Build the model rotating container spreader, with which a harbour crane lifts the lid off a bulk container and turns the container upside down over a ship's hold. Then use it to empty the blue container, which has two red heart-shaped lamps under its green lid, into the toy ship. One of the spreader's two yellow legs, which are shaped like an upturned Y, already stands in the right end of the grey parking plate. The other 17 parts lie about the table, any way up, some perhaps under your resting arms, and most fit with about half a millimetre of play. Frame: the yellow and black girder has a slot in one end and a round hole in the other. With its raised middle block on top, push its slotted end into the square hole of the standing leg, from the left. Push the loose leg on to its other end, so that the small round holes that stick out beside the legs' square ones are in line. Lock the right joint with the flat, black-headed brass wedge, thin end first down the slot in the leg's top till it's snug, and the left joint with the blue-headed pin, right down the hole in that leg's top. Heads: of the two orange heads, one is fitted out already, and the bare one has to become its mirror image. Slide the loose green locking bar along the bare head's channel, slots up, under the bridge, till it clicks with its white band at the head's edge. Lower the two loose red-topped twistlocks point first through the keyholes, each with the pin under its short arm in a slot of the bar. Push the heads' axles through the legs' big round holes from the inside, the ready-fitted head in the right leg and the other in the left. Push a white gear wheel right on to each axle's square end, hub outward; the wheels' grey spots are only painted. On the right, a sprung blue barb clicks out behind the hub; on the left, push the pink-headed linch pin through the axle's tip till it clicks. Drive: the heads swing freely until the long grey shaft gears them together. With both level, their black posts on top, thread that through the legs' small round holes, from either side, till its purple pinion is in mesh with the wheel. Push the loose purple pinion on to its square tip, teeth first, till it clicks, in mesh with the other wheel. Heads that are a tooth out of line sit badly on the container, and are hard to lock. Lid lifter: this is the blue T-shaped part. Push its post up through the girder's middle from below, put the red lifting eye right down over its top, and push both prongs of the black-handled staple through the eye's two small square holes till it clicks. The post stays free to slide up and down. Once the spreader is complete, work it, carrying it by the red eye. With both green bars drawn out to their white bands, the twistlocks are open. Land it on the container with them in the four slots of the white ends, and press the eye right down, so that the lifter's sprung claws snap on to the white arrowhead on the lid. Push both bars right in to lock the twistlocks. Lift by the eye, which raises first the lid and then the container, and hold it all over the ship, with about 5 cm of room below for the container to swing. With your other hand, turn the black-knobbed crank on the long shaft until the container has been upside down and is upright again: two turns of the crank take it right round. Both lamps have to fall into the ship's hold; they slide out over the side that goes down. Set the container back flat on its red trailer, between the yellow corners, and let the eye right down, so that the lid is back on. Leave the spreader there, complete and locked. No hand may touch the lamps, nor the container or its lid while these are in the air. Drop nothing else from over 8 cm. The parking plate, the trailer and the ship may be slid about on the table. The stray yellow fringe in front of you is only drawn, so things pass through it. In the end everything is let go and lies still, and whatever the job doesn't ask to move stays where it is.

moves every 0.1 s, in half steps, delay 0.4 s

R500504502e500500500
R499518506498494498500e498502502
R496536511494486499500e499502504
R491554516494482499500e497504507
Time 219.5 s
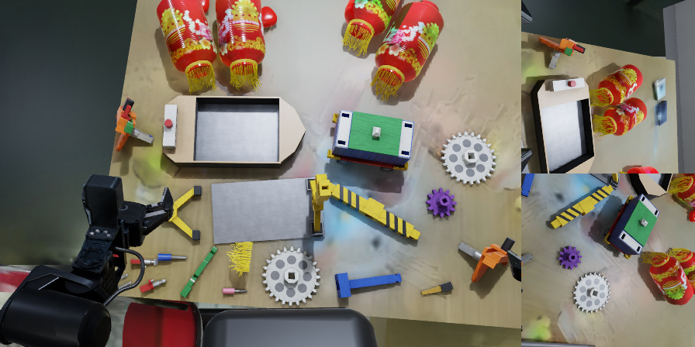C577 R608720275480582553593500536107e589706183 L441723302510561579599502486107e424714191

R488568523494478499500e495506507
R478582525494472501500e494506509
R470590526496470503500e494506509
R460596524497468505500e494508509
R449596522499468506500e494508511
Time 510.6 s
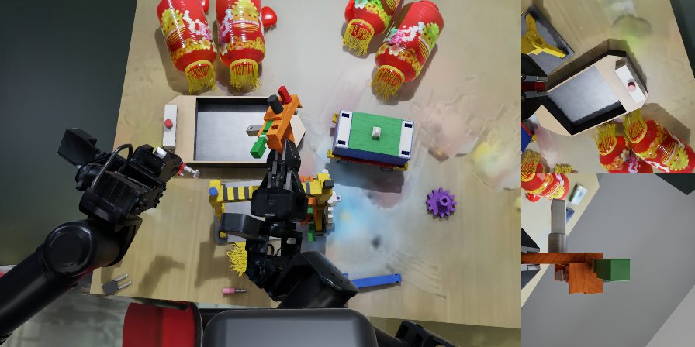C577 R506714316511494599582444487010e566718213 L457726312525587542547451573009e387691226

L553422531530528506492
L554422528530528508492
L553428522530526508492
L552430518530524508492
L549438513531524510492
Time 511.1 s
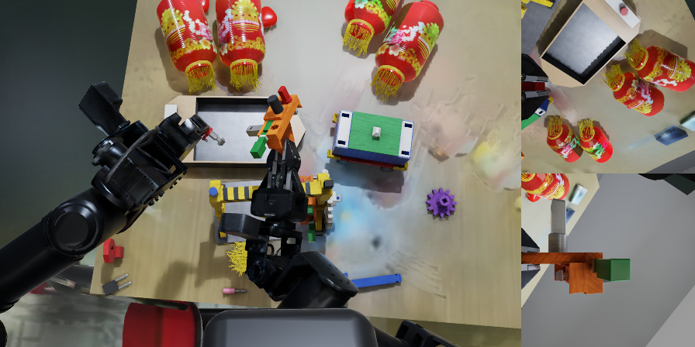C577 R506714316511494599582444487010e566718213 L471706322534576556564438546009e390689239

L549442509531524512492
L546454505527524513492
L543462502527522511492
L535476499522516510492
L529488494516514507492
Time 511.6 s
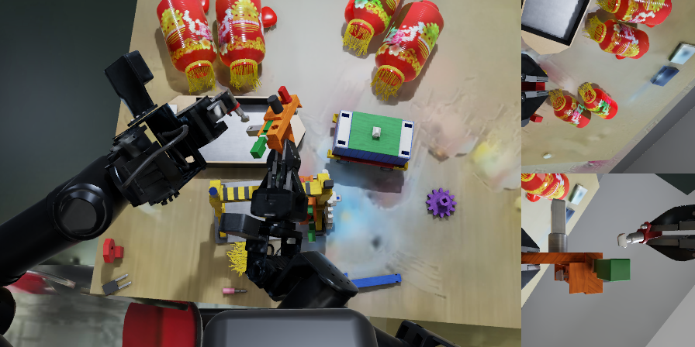C577 R506714316511494599582444487010e566718213 L483689327541563566576437513009e393686249

L519494494509510504492
L511502494504504501492
L513508491
L512510489502504502492
L511510492
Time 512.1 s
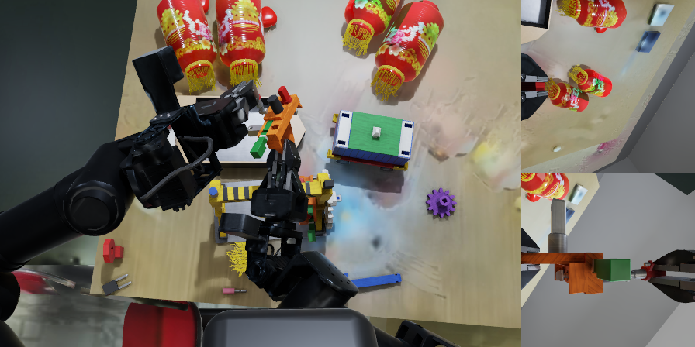C577 R506714316511494599582444487010e566718213 L491683327546554570582443490009e395684254

L509508492
L508510490
L510510490
L509508492
L507504495
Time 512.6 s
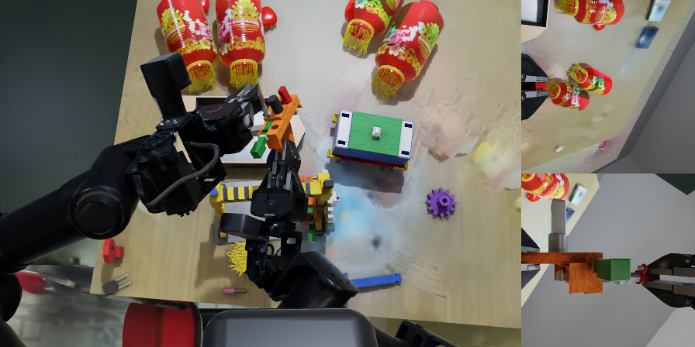C577 R506714316511494599582444487010e566718213 L493684326546553571582445487009e395684253

L504502497
hold
hold
hold
hold
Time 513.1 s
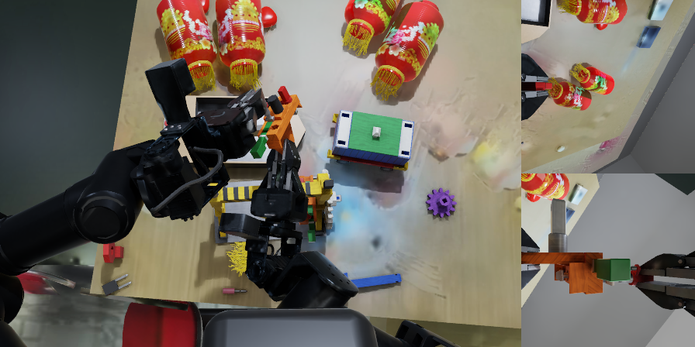C577 R506714316511494599582444487010e566718213 L494685325547553571582445487009e396686253

hold
L505506493500498498492
L504510491499498496492
L504512491
L503508495
L503506495
L503508493
L503508495
L505508495
L505508493
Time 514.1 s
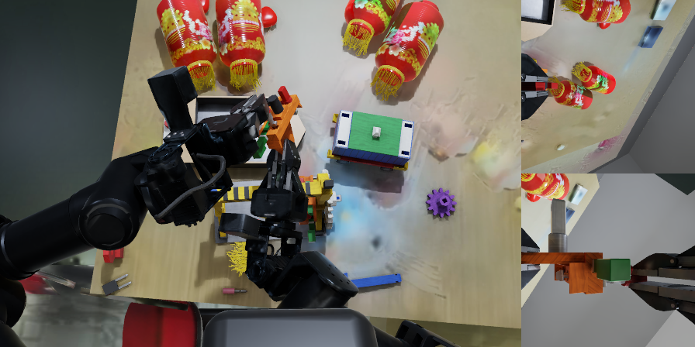C577 R506714316511494599582444487010e566718213 L495687324547553571582443488009e396687252

L505506495
L502504498
hold
hold
hold
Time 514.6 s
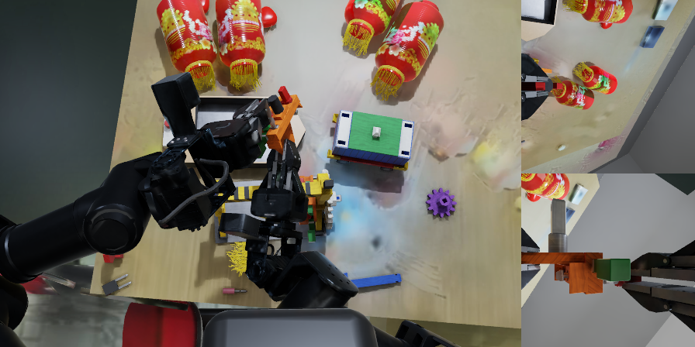C577 R506714316511494599582444487010e566718213 L496689322547553571582443488009e396688251

L500500500502502498492
L502500498
L502502498504502497492
L500500498504504497492
L500502498
L500500498504502497492
L503504495
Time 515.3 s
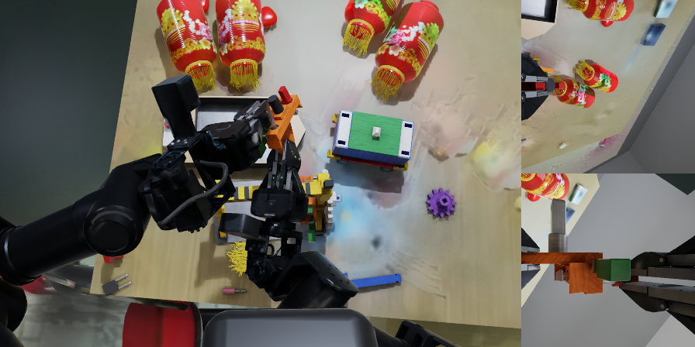C577 R506714316511494599582444487010e566718213 L496689322548552571581443487009e396688250

L505508493
L507510493
L508514490
L508512490
R500496498 L510514488
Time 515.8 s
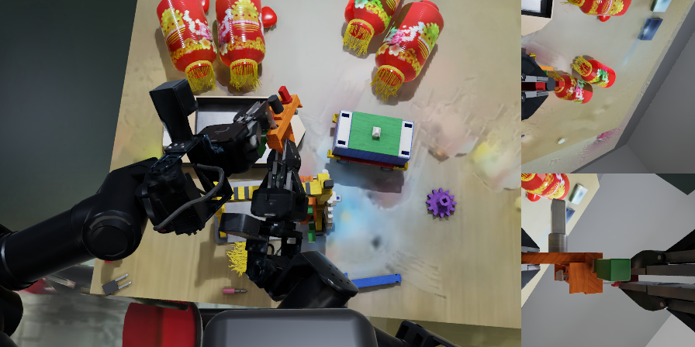C577 R506714316511494599582444487010e566718213 L496690322550548572579441484009e395689248

R498496500 L511516486
R498494500 L511516486
R498494500 L513518485496504501492
R498494500 L515520483494504501492
R498492500 L515518483494504501492
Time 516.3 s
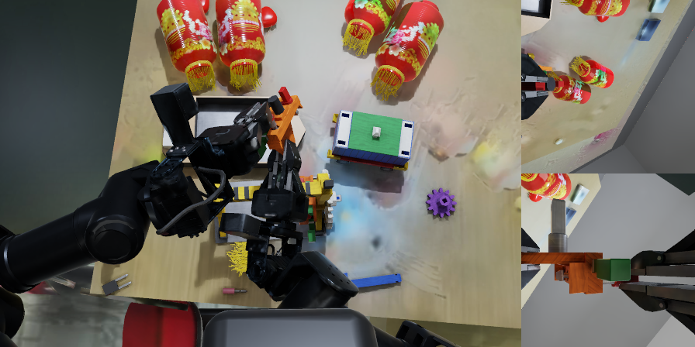C577 R506714316511494599582444487010e566718213 L497690322549547573580441484009e395690247

R496492501 L513518483496506501492
R496492501 L511516486496506501492
R496492501 L509514486496504501492
R496492501 L509514486496504501492
R496492501 L509514486496504501492
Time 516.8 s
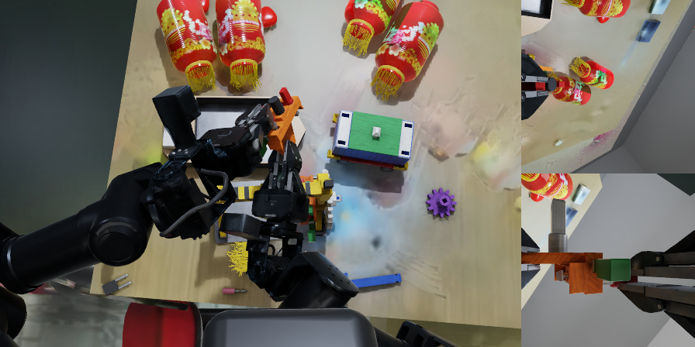C577 R506715316512495599581443487010e567718213 L497691321549548573580442485009e396690247

R496492501 L509514486496504501492
R496492501 L510514488496504501492
R496492501 L510514488496504501492
R496492501 L509514486496504501492
R496492501 L509514486496504501492
R496492501 L510514488496504501492
R496492501 L510514488496504501492
R496492501 L512514488494506501492
R496492501 L512514488492508500492
R496492501 L512516488492510500492
R496492501 L512514488492510500492
R496492501 L511514486494506501492
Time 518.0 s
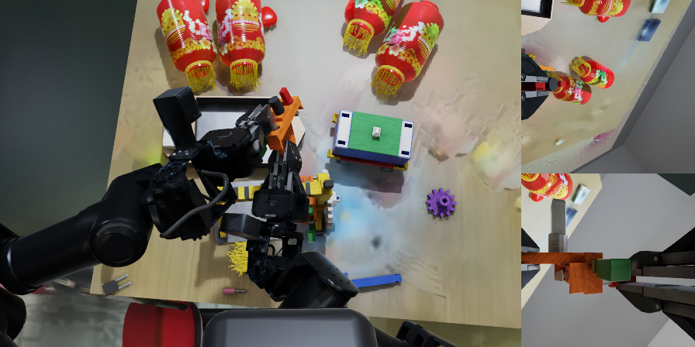C577 R506715316512495599581443487010e567718213 L497691321549547573580442484009e396690247

R496490501 L513516483
R496490501 L513518483
R496490501 L515520481
R496490501 L513518481
R496490501 L513518483496504501492
